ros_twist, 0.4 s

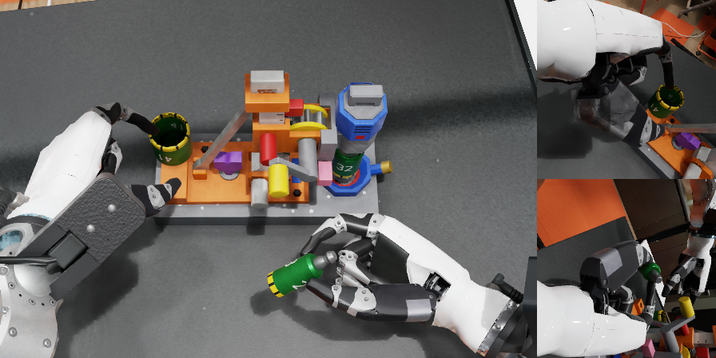R 271 -23 144, 0 98 20, 98 5 -21, 22, tips 10 84 183, 0 122 182, -11 82 116, -28 85 117, -46 87 119. L 403 95 117, 25 -70 -67, -96 -27 -7, 49, tips 6 -70 186, -4 -136 182, -16 -83 118, -33 -83 117, -51 -87 118. Camera 94 36 769, 39 -5 -92, -14 -99 0

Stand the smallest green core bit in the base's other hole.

right_twist: {linear: {x: 0.012, y: -0.023, z: 0.028}, angular: {x: 0.40, y: 0.17, z: -0.17}}
right_gripper: {position: 0.000}
right_thumb: {thumb_x: 0.000, thumb_y: 0.000, thumb_z: 0.000}
right_index: {index_x: 0.000, index_y: 0.000, index_z: 0.000}
right_middle: {middle_x: 0.000, middle_y: 0.000, middle_z: 0.000}
right_ring: {ring_x: 0.000, ring_y: 0.000, ring_z: 0.000}
right_little: {little_x: 0.000, little_y: 0.000, little_z: 0.000}
left_twist: {linear: {x: -0.089, y: -0.053, z: 0.067}, angular: {x: -0.08, y: -0.36, z: -0.26}}
left_gripper: {position: 0.048}
left_thumb: {thumb_x: 0.000, thumb_y: 0.000, thumb_z: 0.000}
left_index: {index_x: 0.000, index_y: 0.000, index_z: 0.000}
left_middle: {middle_x: 0.000, middle_y: 0.000, middle_z: 0.000}
left_ring: {ring_x: 0.000, ring_y: 0.000, ring_z: 0.000}
left_little: {little_x: 0.000, little_y: 0.000, little_z: 0.000}
